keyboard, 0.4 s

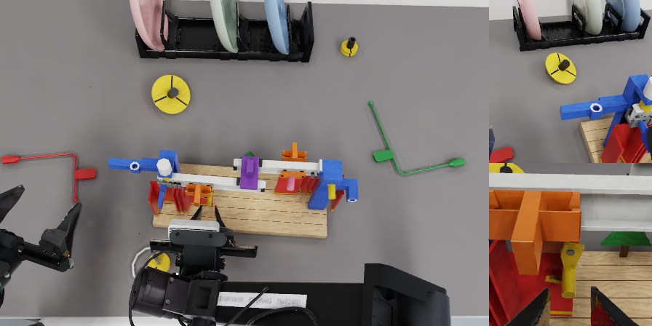R -29 737 244, 5 40 92, 100 1 -6, 23. L -242 579 204, 32 39 86, 95 -10 -31, 85. Camera 853, 4 91 42, 100 -4 0

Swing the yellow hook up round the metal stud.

R> a4 f5 w14 i1 e1 x10
